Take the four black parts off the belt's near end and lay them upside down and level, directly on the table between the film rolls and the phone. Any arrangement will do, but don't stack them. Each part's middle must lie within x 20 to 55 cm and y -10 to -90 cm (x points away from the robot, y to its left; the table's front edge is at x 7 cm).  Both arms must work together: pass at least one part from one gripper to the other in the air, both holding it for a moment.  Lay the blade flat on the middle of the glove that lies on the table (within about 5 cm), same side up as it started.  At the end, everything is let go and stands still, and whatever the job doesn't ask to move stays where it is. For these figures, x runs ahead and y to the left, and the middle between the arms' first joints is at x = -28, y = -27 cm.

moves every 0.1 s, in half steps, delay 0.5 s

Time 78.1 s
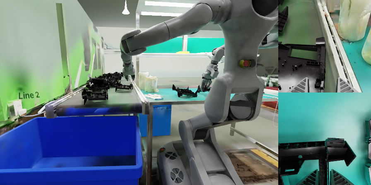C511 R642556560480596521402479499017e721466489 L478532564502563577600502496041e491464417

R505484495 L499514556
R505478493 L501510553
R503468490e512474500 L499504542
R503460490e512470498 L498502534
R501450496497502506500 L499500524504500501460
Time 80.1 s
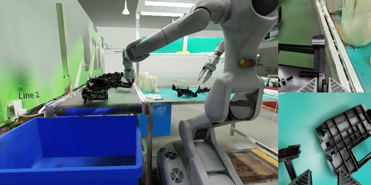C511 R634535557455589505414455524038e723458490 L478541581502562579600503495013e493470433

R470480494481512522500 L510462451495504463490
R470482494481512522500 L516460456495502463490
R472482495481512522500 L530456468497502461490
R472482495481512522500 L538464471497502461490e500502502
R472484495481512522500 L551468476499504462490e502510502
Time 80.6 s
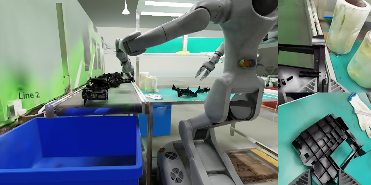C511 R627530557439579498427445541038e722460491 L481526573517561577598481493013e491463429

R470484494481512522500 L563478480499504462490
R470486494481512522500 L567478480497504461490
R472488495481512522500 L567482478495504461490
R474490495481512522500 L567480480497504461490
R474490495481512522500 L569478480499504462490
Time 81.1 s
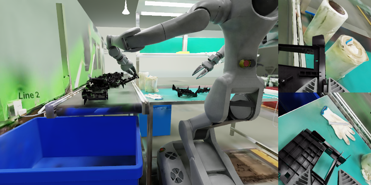C511 R619523557423564494446441559038e721464490 L489517561542553573584446491013e490459428

R473490493481512522500 L569484477497504461490e501510492
R473490493481512522500 L569486477495504459490e501506494
R473490493479512522500 L557488477495502463490
R474490495479512522500 L561488477495502463490
R472490495481512522500 L567490476495504461490
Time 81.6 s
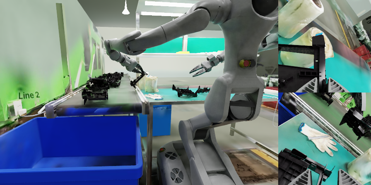C511 R612519557412547495465442574038e721468489 L505511556560537570561421490013e491463428

R473492493481512522500 L570488475495506461490e505516493
R473490491479512522500 L567484476495504461490e503510490
R473490493479512522500 L557486479496502465490
R472490495479512522500 L561486477497504463490
R473488493479512522500 L563482478495504461490
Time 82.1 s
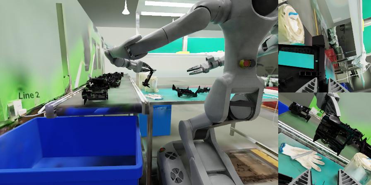C511 R605514558404528499485450585038e721473486 L522505551572516568530405491013e492468426

R473486493481512522500 L563474478495504461490e503510490
R475486493481512522500e499530480 L559472479495504463490e501500492
R485492492488506515500 L526482489498502482490
R487486494488506513500 L528478489499502480490
R484468500486508514500 L540462487498502468490
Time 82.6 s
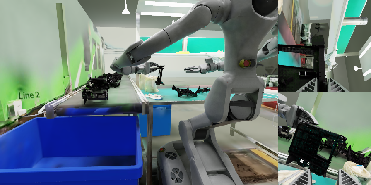C511 R598510558401510508504463593038e721479482 L539500545576492564495400493013e494475423

R484466498488508515500 L542468487496504469490e503506494
R488472500490506513500 L533476490495502475490e500498498
R494482499493504509500 L517476496498500484490
R496486499495504505500 L513488496499500490490
R498490502 L504494499
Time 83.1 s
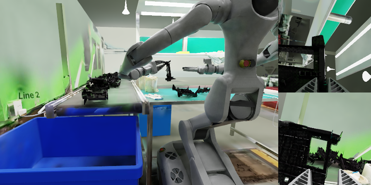C511 R593506557401497515516476596038e721483479 L550492541573473562469405496013e495478421

R500496500
R502496502 L496496501
R502496500 L496494503
R502496500 L498496504
L498496502
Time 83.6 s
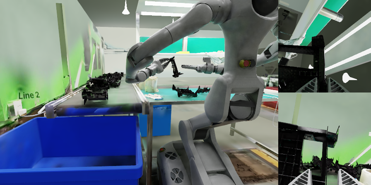C511 R590501557402491520521483596038e722483477 L557488539570463562454411499013e496479420

hold
hold
hold
hold
R494500501498498502500
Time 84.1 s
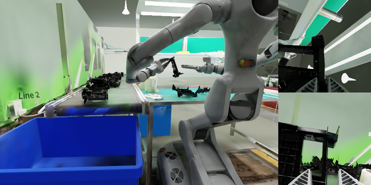C511 R590501557402491520521484596038e722483477 L557487539569463562453412499013e496479420

R488502502
R471504502495496505500
R461506505493494507500
R445504503495492507500
R437498504495492507500 Le495486509
R437494504497496506500 Le493484509
R441494505498498504500
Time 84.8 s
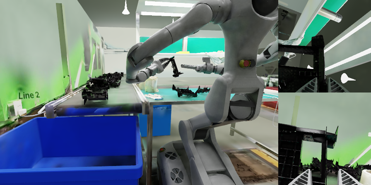C511 R589501557403490520521486597038e720484478 L557487539569463562453412499013e496479420

R453494504
R463494505
R477492505502500498462
R488494502502500498462
R492496499504498501482e492506499 Le495488507
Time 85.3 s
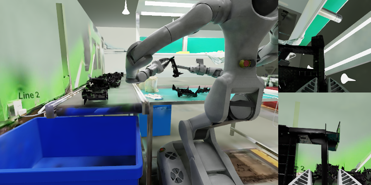C511 R575501559403485516518492598038e710490484 L557487539569463562453412499013e495478420

R495496495504498501486e492508499 Le495488507
R497500494500498500486 L502504500
R497502494500498498486 L502506498
R497502494 L502506498
R497500494 L502504498
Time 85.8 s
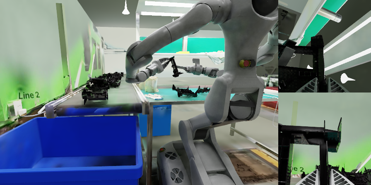C511 R569500561403485517518493598015e705491486 L557487539569462562453412499013e495477421

R497500494 L502504498500500500530
R497500494 L502504500500500500530
R499500496 L497504496500500500523
L489500495500500500505
R503498504 L478508485
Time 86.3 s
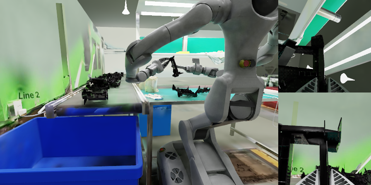C511 R569500561403484517518492598015e705491485 L557487539569462562453412499013e495476421

R505498507 L473514476
R512496516 L462520467500500502500
R519496525498504498490 L453522460499498506500e489470489
R524498535497510494490 L447524459497496512500e486450482
R527498542495512491490 L447526459496496520500
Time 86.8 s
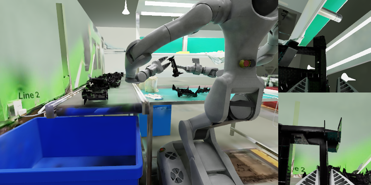C511 R569500560402485516517492598015e705491486 L556488538569463562453412499041e494475421

R529508544492514487490 L443524457495496526500
R530516548490518485490 L443526457494494530500
R530520552490520483490 L445532455494494531500e496454449
R528526552488520480490 L450540449490494531500e502478434
R526528550489522478490 L442540448488492529500
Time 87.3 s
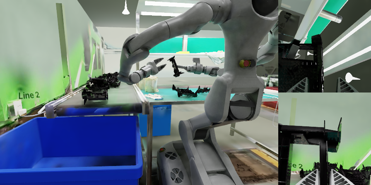C511 R572500564402489519519493598015e707489486 L545491530571467563459409498041e492469418

R528526552489522478490 L444544447488494529500
R526524550489522478490 L444536449492494529500
R526524552489522478490e505484507 L442526452494492530500
R524526549488522480490e499486510 L443522453495492528500
R526532548486522480490 L446524451495494528500e508468451
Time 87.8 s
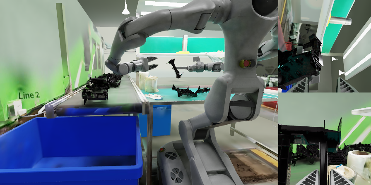C511 R578507575406506534534497594015e715482486 L530492521573488567487401496041e491456407

R523530545487522478490 L447520453494494530500e510458455
R522522547489522478490 L447526453492494529500
R521522545488520480490 L445526453494492530500
R520520549488520480490 L445518455496492530500
R522520553491522479490 L445516455496494530500e518472456
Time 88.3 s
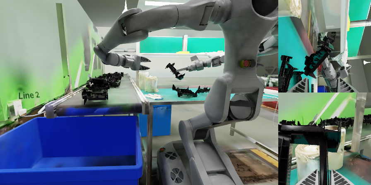C511 R585515588418529549551498586015e716476488 L515497510569511572516401500041e493452391

R520518551491522479490 L445516455494494530500e517470460
R518518549488522480490 L445520453494494530500
R518518551488522480490e431494536 L443518455496494530500
R518520549490520481490e423494533 L443512459498494530500
R517530542488520480490 L445510459498492530500
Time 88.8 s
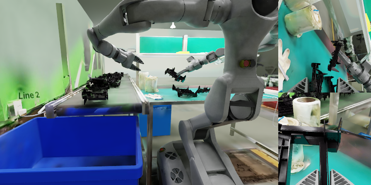C511 R591524599436550559566496575015e710471495 L500501500558532575544410504041e497446379

R519528543488520480490 L447514459498492530500
R515526542488520480490 L445518459496494532500
R512528534490516483490 L446522461496494532500
R509528527492514485490 L448528461498494532500e533526460
R505532521493510489490 L450534463498494532500e537538460
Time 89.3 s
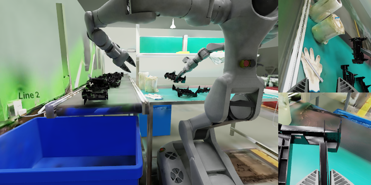C511 R597531611459566563578489562015e694468504 L485504489542549576567426510041e502442369

R500534514495508493490 L455530472500494530500
R501536508 L455538472500492530500
R500538502 L455542470500492532500
R500544498 L455540470500494532500
R500546498 L459538473500494530500e541542475
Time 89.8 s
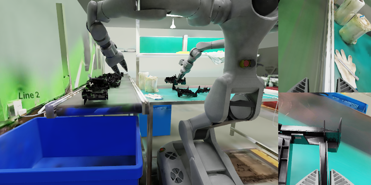C511 R602539620480576562584481551015e673465509 L471511479522561576585450516041e510443359

R500532498 L476522483500496518500e528538485
R500526498 L481514490502498514500
R502526498 L476522485500498516500
R502526498 L478522485500496514500
R502520498 L485512492501496510500
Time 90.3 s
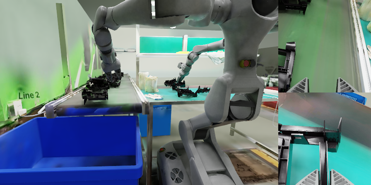C511 R602547622484578561585480549015e665467507 L459522471499565576595477522041e519450350

R500516498 L489510493501498510500
R500516498 L489510493501500510500
R502514498 L491510495501498508500
R502514500 L493508495
R502512500 L494506497499500504500
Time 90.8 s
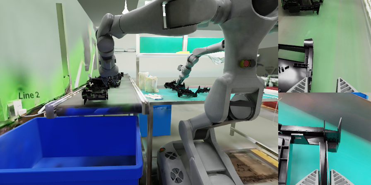C511 R602552622484578561585480549015e663469506 L453528467488565575596490525041e524456347

R502510498 L494506497
R502510498 L495506495499498504500e510516499
R502512498 L493506493501498504500e512518498
R502512498 L496506498501500504500
R502510498
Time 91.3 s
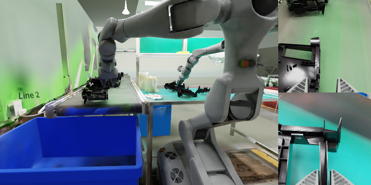C511 R602554622484578561585480549015e662470506 L450530465482564575596497526041e527458346

R502508500
R502506500
R500506498
R500504498
hold
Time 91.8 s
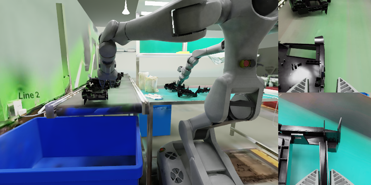C511 R602555622483578561585480549015e662470505 L449532464479563574596501527041e529460346

hold
hold
R502500502500500500526 L499506506
R500500500500500500526 L498510512
R498500500500500500521 L491516525500498502500
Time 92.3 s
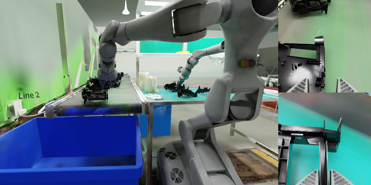C511 R602556622483578561585480549015e662471505 L449532464479563575596501527041e529460346

L485524536
R500498498 L484532544500496502500
R502498498 L484534548
R503494494 L484530546
R501490490 L483526540498498502500
R502488486 L486522530
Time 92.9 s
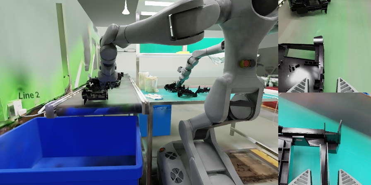C511 R602556622484578561585480549039e662471505 L448535468478563575596502527041e527463348

R504486486 L491518525
R504480484 L490512515500498500460
R504476480 L493506511500500500460
R505474478502498502500 L495502505500500500481
R505472478501496504500 L498498502500500500491
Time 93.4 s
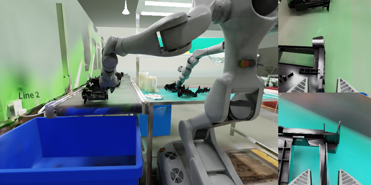C511 R603555621484577561585479549039e665471506 L445543479476563574596503529041e521469354

R503474474501494504500 L498498500500500500491
R502474472501494504500 L498500500500500500491
R500474470503492506500 L498492500
R498474471505490509500 L498486500
R496476471505490511500 L504474502
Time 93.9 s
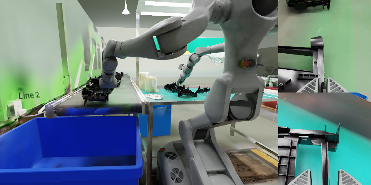C511 R603549616482577562585480549039e673470507 L444546482476563573596502529010e518471357

R493474473506488513500 L510466503501500496491
R491474473508486513500 L519460506501502490491
R491476473508486513500e554516475 L529458512502502486491
R490476470506486513500e550516474 L542462519503504480491
R490482467506484513500 L551466525503506474491
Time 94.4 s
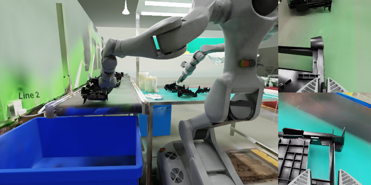C511 R602542609473573562582483555039e687470505 L443543482476563574596503529010e518470357

R490478468508484513500 L557470529504506470491
R492476471508486513500 L560472532504506468491
R490478470506486513500 L562472532504508466491
R490478470506486513500 L560470532504506466491e471480525
R490478468508486513500 L558470534506506467491e473478523
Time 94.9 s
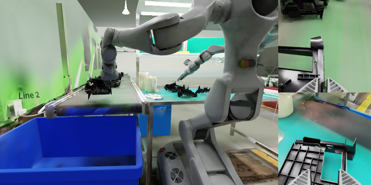C511 R599536602457565563576488564039e701473500 L450533485485564575596491527010e516467357

R490480468508484513500 L557476529504506468491
R490482467507484511500 L561476528502506468491
R490482468507486511500 L562470532504506468491
R488480466506484513500 L559470532506506467491e473464525
R490482467506484513500 L559470532506506467491e471454525
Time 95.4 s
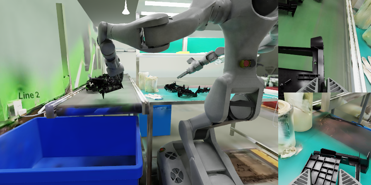C511 R596529596443555561568491572039e711474494 L464526492506562578591464522010e510465363

R492482469506486513500 L555482525502506470491
R488484466506486513500 L559478528502506468491
R488486466506484513500 L559474530504506466491e478474533
R488486466507484511500 L557470531506506469491e476468533
R492488471509486511500 L557478527502506468491
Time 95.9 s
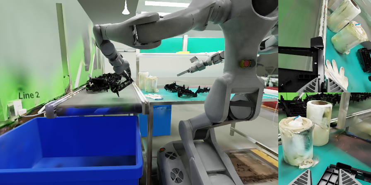C511 R592522588428542555558493581039e718475487 L481518501530551580575436514010e504461370

R490488468508486513500e502522482 L559476528504506468491
R490492468506486513500 L559472530506508469491
R490490470506484513500 L558468534506508467491e480486544
R488486470506484513500 L558466534506506467491e482482544
R487482472508486513500 L557474531504506468491
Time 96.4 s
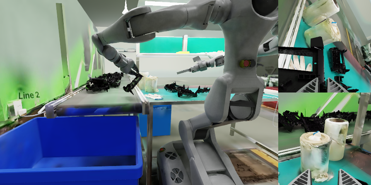C511 R589516580417530547547492588039e721477483 L496512508547537580554416507010e498455377

R488482470508486513500 L557474529504506468491
R488482470508484513500 L556466535506506469491
R487482472508484513500 L556464535508506469491
R487482472508486513500 L556462537508504469491
R487480472508486513500 L554460537508504469491
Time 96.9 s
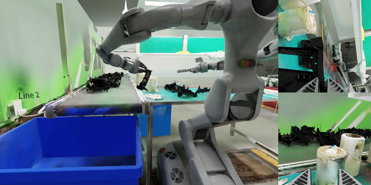C511 R586513572408517536535491593039e721482480 L512506516560518578526404501010e494455387

R487480472508486513500 L558460536508506467491
R487480474507486511500 L556454537508506467491
R489480476505488511500 L554450537510506469491e504550533
R493484491503494506500 L531460526508504483491e507546509
R495476491503496506500 L533450526508504481491
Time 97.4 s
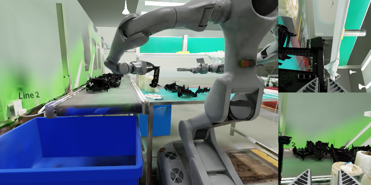C511 R583509566403504525525488596039e718486480 L525501522566498576500400498010e492457397

R496462487503494506500 L545450528506504470491
R495460489503494506500 L547452526507504473491
R495464491503494506500e492506503 L535454525509504479491
R495470495503496504500e492506503 L522466517506502485491
R497490496500498502500 L513472512503502488491
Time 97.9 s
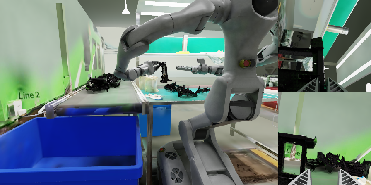C511 R580505559401495514515484598039e713490481 L539494530566477572473404494010e492466407

R499496496 L507486505
R498496498 L502490502
L500494500
L500494498
L500496498
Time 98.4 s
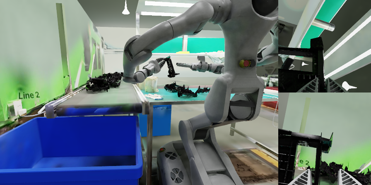C511 R580497557401490510512482598039e712490482 L548487535563463568456411492010e494474411

L500496498
hold
hold
hold
hold
hold
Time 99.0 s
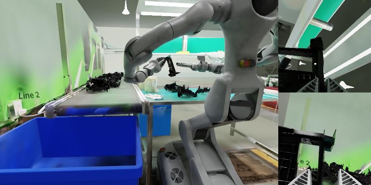C511 R579497557401490510511482598039e711490482 L549486535562461568454412491010e494474412

R494502499498498502500
R488502498
R476504499496496503500
R464506497491494505500
R448504495491494505500
R440504496493494505500
R440500496496496503500
R442496499
R455494502
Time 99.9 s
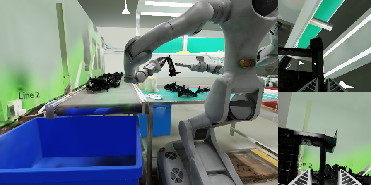C511 R576497556401488507509485598039e708492483 L549485535562461568454412492010e494474412

R466498502
R477500503500500498461e479506503
R488502502500500498461
R494506497500498500482
R497508496500498498485
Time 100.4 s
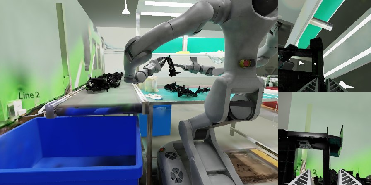C511 R563497555401484505506490599039e698495486 L549485535562461568454412492010e494474412

R497506496500498498485
R499506496500500498485
R499506494
R497506494
R497506496 L500500500500500502533
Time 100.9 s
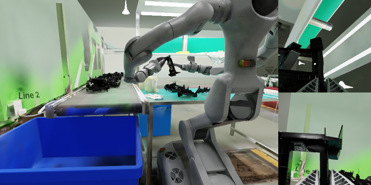C511 R559496556401484505507490599015e694496487 L549485535562461568454412492010e494474412

R499504496 L500500500500500502533
L496504498500500500525
L493508493500498500505
R505498507 L484512482
R509494511 L477516473
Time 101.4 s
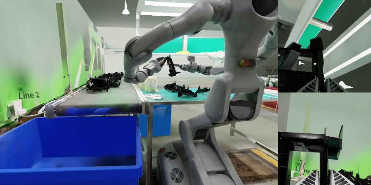C511 R558496556401485505507491599015e694496487 L549485535562461568454412492014e494474412

R518494520 L468516466
R527490530498504498490 L461512461
R537490541499508496490 L458500462
R547494546497512494490 L460488465e491462491
R554504551495514489490 L464474467e489452491
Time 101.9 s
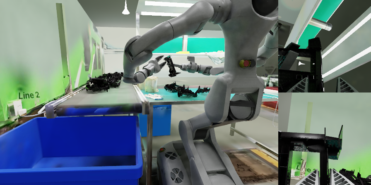C511 R558497555401485504506490599015e694496487 L547486533562461568454412491041e494474411

R556510549494516487490 L466466469
R558512552494518487490 L465460471
R558514548494518487490 L465462473
R558516548494518487490 L471470478
R557516545494518485490 L478478481
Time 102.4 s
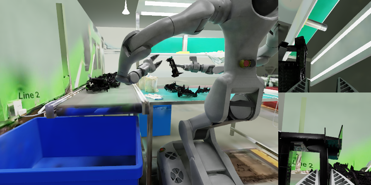C511 R566499562401491509510492599015e700493487 L536483524561460568454412490041e493469407

R557516545492518485490 L485486488
R559516546492516487490e528484487 L491494493
R559516546494516487490e524488489 L494496497
R557526541494518485490
R556528539492518483490
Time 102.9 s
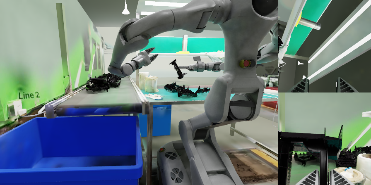C511 R578504571403503522522496597015e710488484 L528473518562460568454412490041e492460403

R557520543494516485490
R557512547494516487490 Le497488508
R557512547494518487490 Le497488508
R555510545494518485490 L502506500
R555510545494518485490
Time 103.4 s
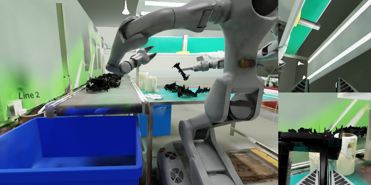C511 R594512582409520537537499593015e718483482 L526470517562461568454412491041e492458401

R555510545494516487490
R555512545494516487490
R558512548496518485490
R557512547496518485490e495496509
R555514545494518487490e490498513
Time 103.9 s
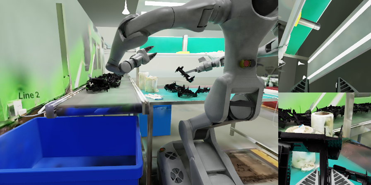C511 R608520592419535547550499587015e722478481 L526470517562461568454412492041e491456402

R555526541492516487490
R556526539492516485490
R555516543494518485490
R553518543494516485490
R551518543494516487490
